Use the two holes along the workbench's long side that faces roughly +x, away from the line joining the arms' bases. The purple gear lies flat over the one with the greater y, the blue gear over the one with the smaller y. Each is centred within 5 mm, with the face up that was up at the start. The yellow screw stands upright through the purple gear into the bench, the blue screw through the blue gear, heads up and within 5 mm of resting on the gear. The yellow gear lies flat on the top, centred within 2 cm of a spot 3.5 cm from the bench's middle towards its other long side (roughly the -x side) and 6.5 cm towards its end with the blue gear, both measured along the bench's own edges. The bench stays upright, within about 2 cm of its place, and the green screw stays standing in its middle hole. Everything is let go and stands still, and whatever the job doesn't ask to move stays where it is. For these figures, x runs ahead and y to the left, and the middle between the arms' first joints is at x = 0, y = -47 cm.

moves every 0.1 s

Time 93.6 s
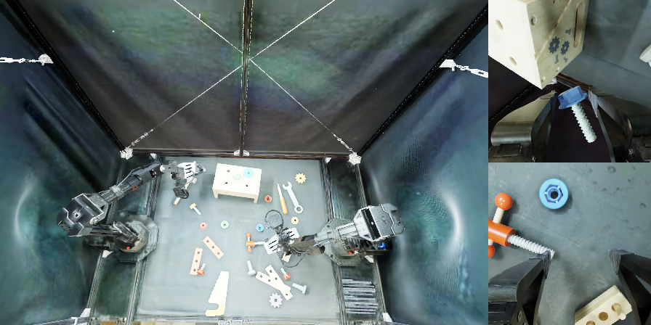C565 R540808304478591535588504546060 L458781371558577527419559504032

L487523460502497503500
L490525459
L492525460499499502500
L497526459495499503500
L502527458492500505500
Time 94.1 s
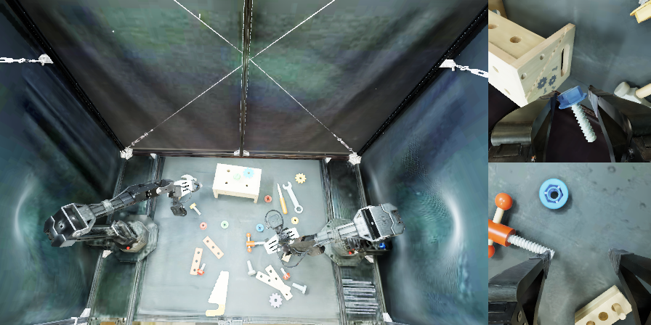C565 R540808304478591535588504546060 L455787357557577529419559501032

L505526459491501506500
L510526460487502509500
L515526463484503512500
L512520475488503510500
L515516481489502512500
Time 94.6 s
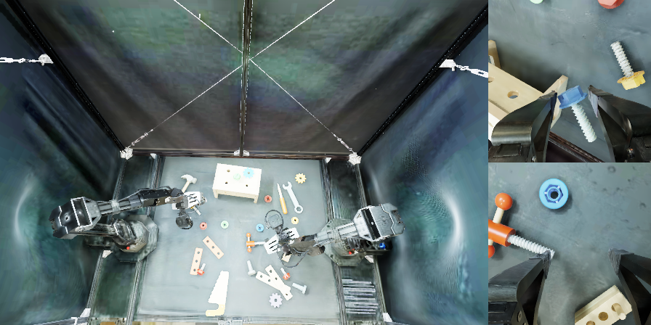C565 R540808304478591535588504546060 L461795341548587512413549491032

L518516483487501515500
L522518481486501519500
L520518484487501519500
L513514489492502514500
L510514493495502510500
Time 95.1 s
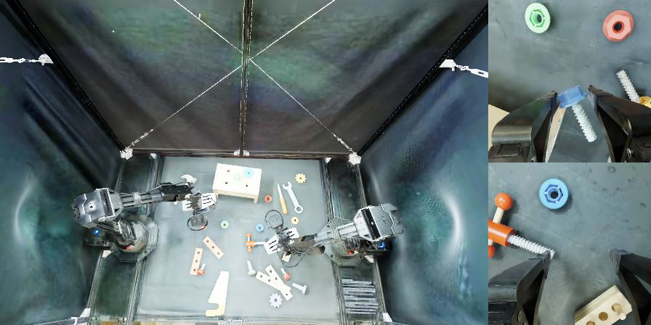C565 R540808304478591535588504546060 L468800336529596497405528485032

L509515495496501509500
L509516494496501508500
L508514494497501507500
L506512495497501506500
L505511494497501505500
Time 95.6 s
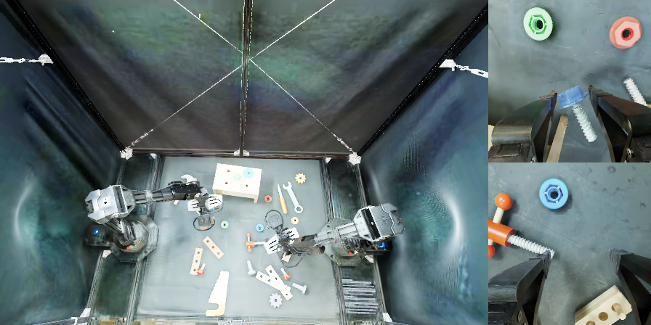C565 R540808304478591535588504546060 L471804335519598493403517484032

L505512495498501505500
L505512494498500505500
L505510495498501504500
L503507496498501503500
L502505497
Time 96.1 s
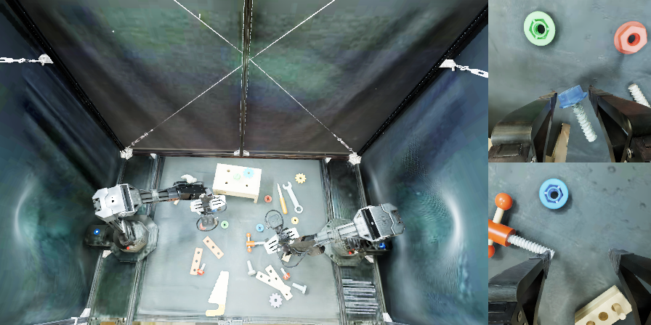C565 R540808304478591535588504546060 L473806334515598490402513483032

L501504497
L501505496
L501504497
L501504497
L500505497
L501505497
L501504497
L500504496
L500505496
L500505496
L501504497
L500504497
L500504497
L500504497
L501504496
L500505496
L501504497
L500504497
L500505497
L500505497
L501504496
L501504496
L500505497
L500507498
L500511499
L500511499
L500511498
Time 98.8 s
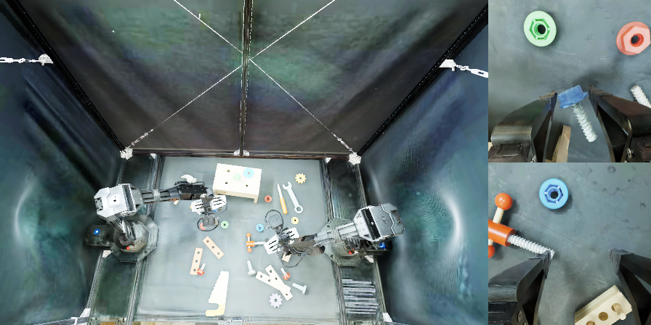C565 R540808304478591535588504546060 L473808334514598490402513483032

L498512498
L498512498
L496513497
L495513496
L495513496
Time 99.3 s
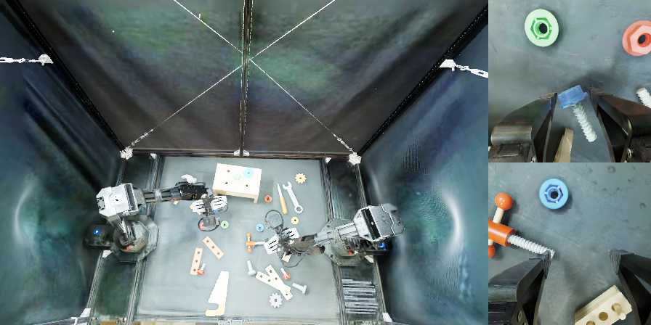C565 R540808304478591535588504546060 L474810335515598491402514483032

L495511496
L495510496499501503500
L494509496499501503500
L495508497
L495508497
L495507497
L495507497
L495508497
L495507497
L495507497
L495507496
L495507496
L495507497
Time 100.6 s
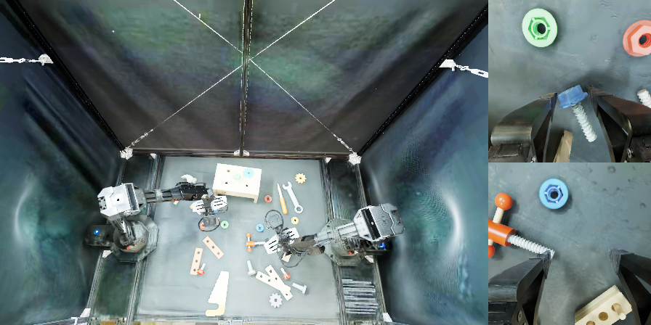C565 R540808304478591535588504546060 L474810335515598490402513483032

L495507497
L496506497
L496506497
L496506497
L496506497
L496505497
L496505497
L496505497
L496506497
L496506497
L497504497
L497504497
L497504498
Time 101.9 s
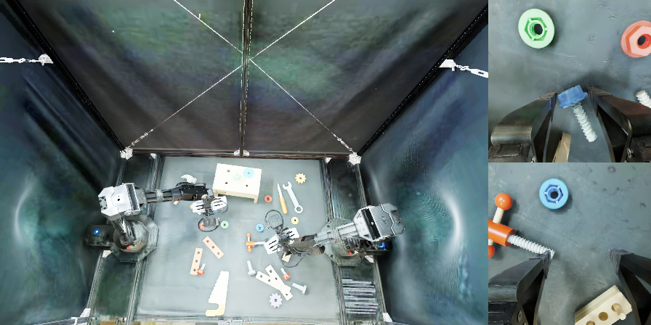C565 R540808304478591535588504546060 L474811334514599490402512483032

R500489495500502500500 L498503498500501501528
R500478490500504500500 L497504497500501501528
R498469474499509501500 L497487497500501501518
R497465461498513501500 L495470498
R498476468498509501500 L487462501
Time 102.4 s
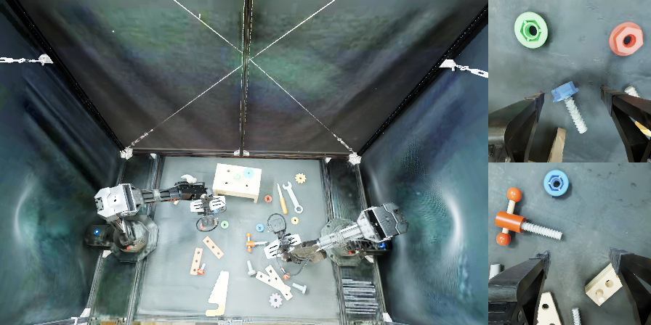C565 R541799296483591537593503536060 L471807334512599489402510484058

R498487484499504501500 L481462505
R497494496 L474466508
R497496499 L479479506
R497497498 L477481505
R497497499 L473478504
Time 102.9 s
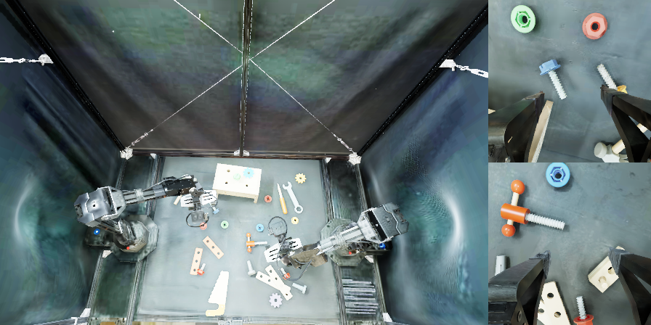C565 R541797294484592537594503534060 L464795336513599490402511484058

R497497499 L469473507
R497497499 L477482505
R497497498 L477482505
R498497498 L474479504
R497497499 L471476505
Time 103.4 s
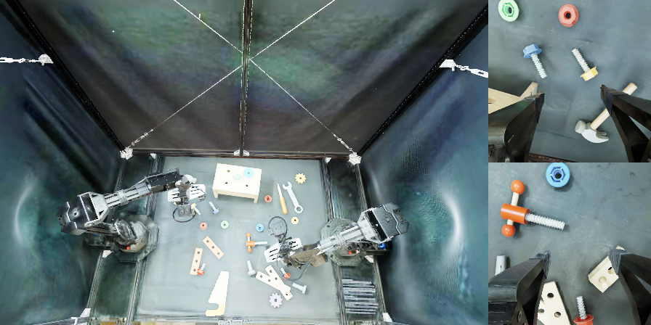C565 R541797294484592537594503534060 L452783338514599491402512484058

R497497499 L477483504
R497497499 L481487503
R497497499 L483488502
R497497498 L484488503
R497497499 L487490503
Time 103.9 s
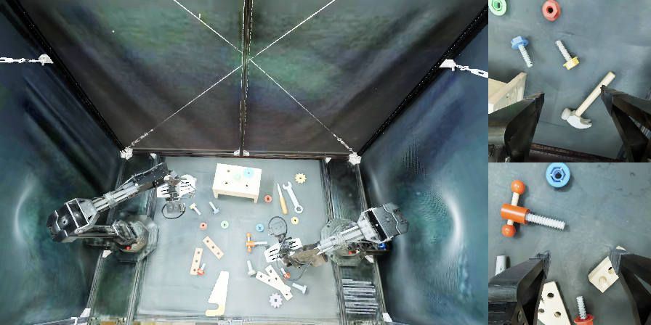C565 R541797294484592537594503534060 L443777340513599490402511484058

R497497499 L490491503
R497497499 L493492503
R498497498 L495493503
R497497498 L497494504
R497497499 L498494504
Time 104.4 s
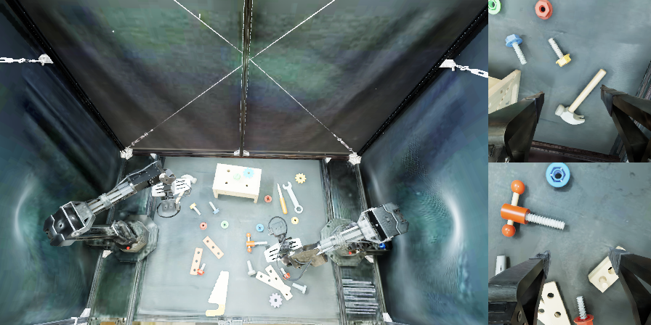C565 R541797294484592537594503534060 L440774340512599490402511483058

R497497499 L498494504
R497497499 L498494504
R498497498 L499495504
R497497499 L501496503
R497497499 L502497503
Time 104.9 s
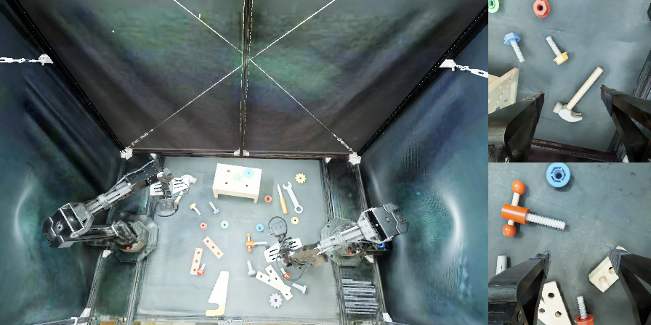C565 R540797294484592537594503534060 L438773340512599490402511483058

R498497499 L502498503
R498498499 L502498503
R498498499 L502498503
R498497499 L502498503
R498497499 L503498503
R498498499 L502499502
R498498499 L502498503
R498497499 L502499503
R498498499 L502499502
R498498499 L503498503
R497497499 L503499502
R498497499 L502499503
R498498499 L502499503
R498498499 L502499502
R498498499 L502499502
R498498499 L503499503
R498498499 L502499502
R498498499 L502499502
R499498499 L502499503
L502499502
L503498503
L502499502
L502499503
R498500496499501500500 L502499502
R494500486499505499500 L502499502
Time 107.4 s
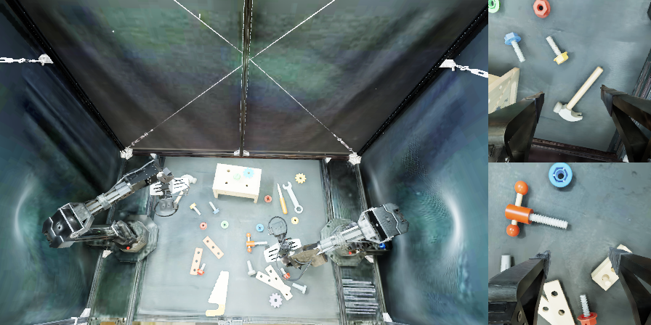C565 R539796293483592536595505531060 L438773340513599490402511483058

R490501473499510499500 L502499502
R489503456499514498500 L502499502
R489506442499517497500 L502499502
R493508434499520496500 L502499502
R498510428501521496500 L502499502
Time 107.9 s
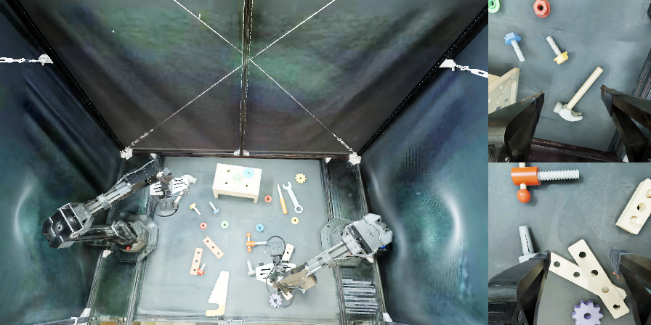C565 R534797271495593537600504505060 L438773340513599490402511483058

R505511427502520496500 L502499503
R511512430503518496500 L502499503
R515511439504515496500 L502499502
R515510453504512497500 L502499502
R512507470503507498500 L502499502
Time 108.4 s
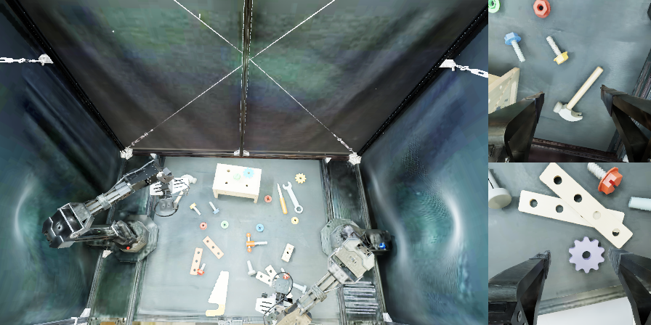C565 R538802244508591541598500480060 L438773340513599490402511483058

R506503486501503498500 L502499503
R502501496 L502499502
L503499502
L502499503
L502499502
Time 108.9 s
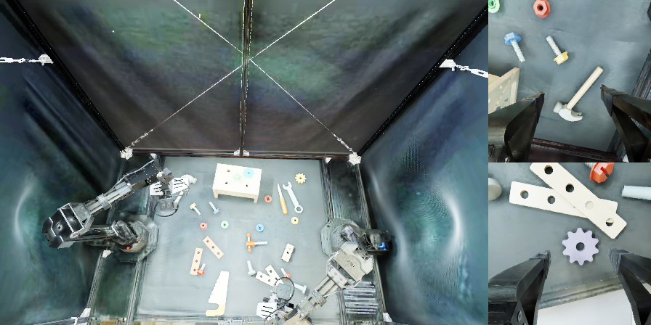C565 R539802241510590542598499478060 L438773340513599490402511483058

L502499503
L502499502
L502499503
L502499503
L502499502
L502499503
L502499502
L502499503
L502499503
L502499503
L502499503
L502499503
L502499503
L502499503
L502500502
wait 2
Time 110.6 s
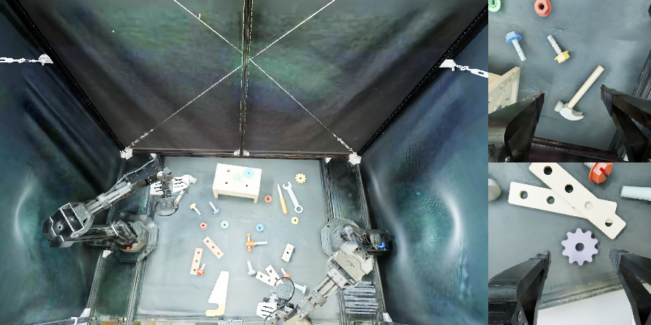C565 R540802241510590542598499478060 L439772341513599490402511484058

hold
R502506501501499501500
R504512501501498501500
R505513501
R506512500
R505513501
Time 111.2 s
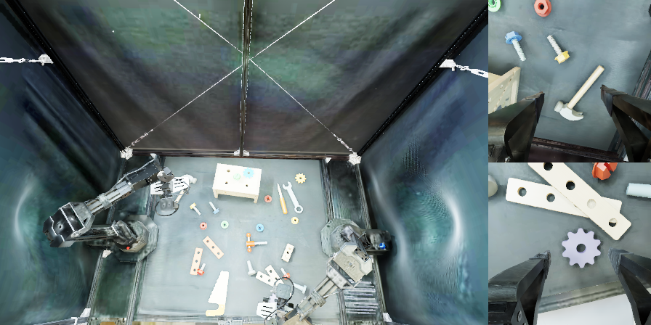C565 R539805241509590542598500479060 L439773341513599490402511484058

R504516501
R505513501
R504511501
R504512502
R504509501
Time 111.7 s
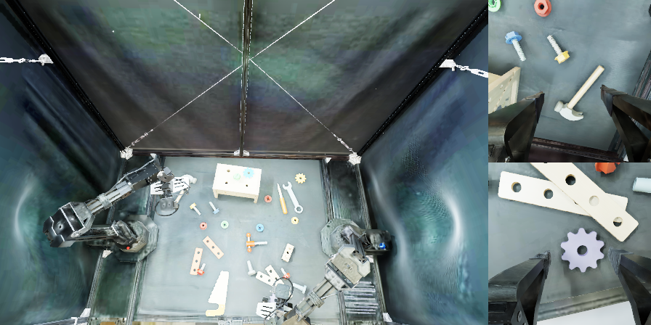C565 R539810241509590542598500480060 L439773341513599490402511484058

R505508501
R505508501
R504507502
R504507501
R505507501
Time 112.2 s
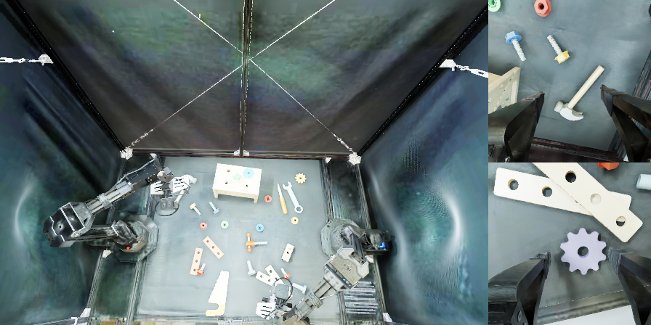C565 R539812241509590542598500479060 L439773341513599490402511484058

R505507501
R505507501
R504506502
R504506501
R504505502
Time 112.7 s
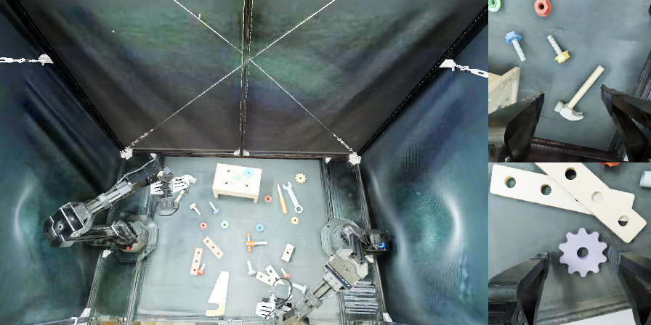C565 R539814241509590542598500480060 L439773341513599490402511484058

R505504502
R504502502
R504502502
R504503502
R504502501
R505502501
R504502502
R504502502
R504502502
R504502501
R504502501
R504502501
R503501501
R503501501
R503501500
R503501501
R503501501
R504501501
R503501500
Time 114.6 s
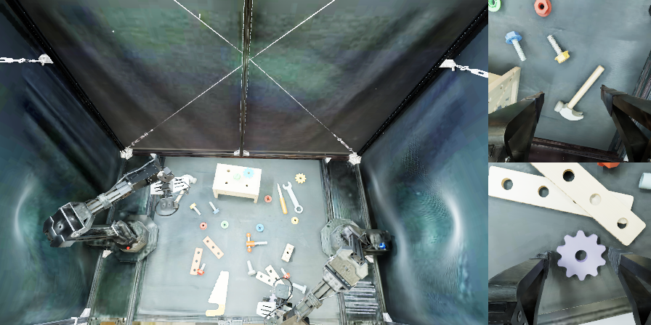C565 R540815242509590543598500480060 L439773341513599490402511484059

R502500499
hold
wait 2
R501500500500500500480
R501500500500500500480
R501500501500500500489
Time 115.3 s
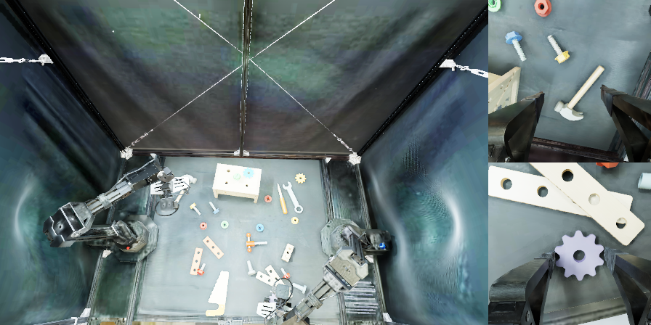C565 R540815242509590543598500480051 L439773341513599490402511484059

R501500500500500500490
R501500500500500500490
R501500500500500500490
R500484502
R499467504500499500490
R490455521497496500490
R481451536494493501490
R476453551493492501490
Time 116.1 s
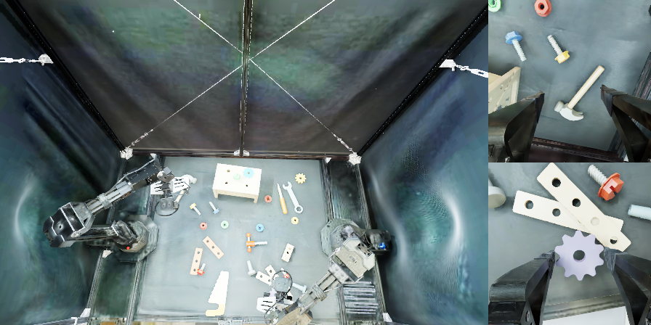C565 R538802249508591541599497487051 L439773341513599490402511484059

R475455557493492501490
R476456555493492501490
R478456553494492501490
R478456554494492502490
R479457554494492501490
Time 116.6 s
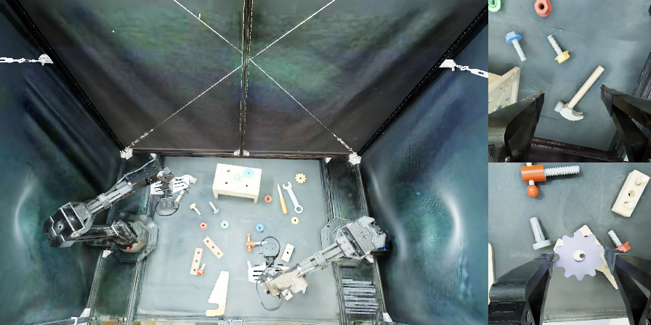C565 R530786270504594534600495501051 L439773341513599490402511484059

R478456554494492502490
R475454553494492502490
R475453552493492503490
R475452553493492503490
R475452553493493503490
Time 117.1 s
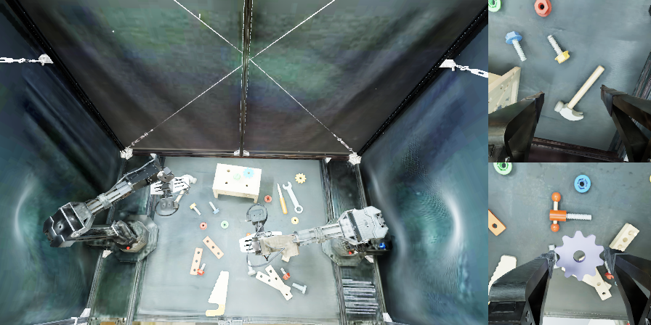C565 R521768295501597524598495518051 L439773341513599490402511484059

R476452553494493503490
R483469535496496503490
R490484518498499502490
R494494503
R494496500
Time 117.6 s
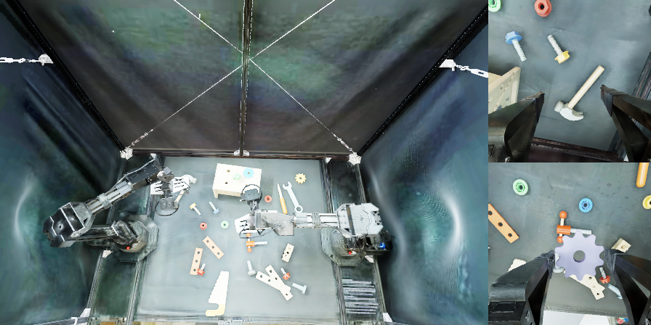C565 R517759306500598520598496522051 L439773341513599490402511484059

R494496501
R494496501
R495497501
R495497501
R496497501
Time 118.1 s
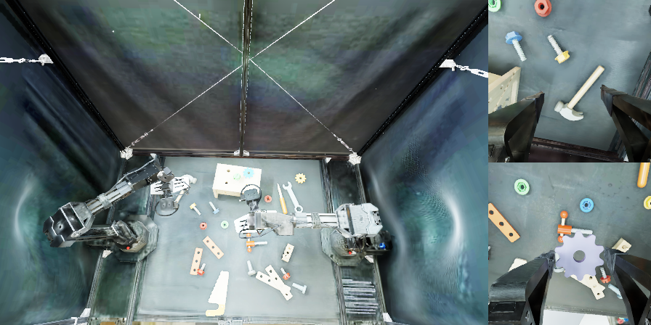C565 R517758306500598519597496522051 L439773341513599490402511484059

R496497501
R496497501
R497498501
R497498501
R497497501
R497498501
R497498501
R497498501
R497498501
R497498501
R497498501
R497498501
R498498501
R498498501
R498498501
R497499501
R496498503500499502490
R490499509500497502490
R482500519500494503490
R475502532500492504490
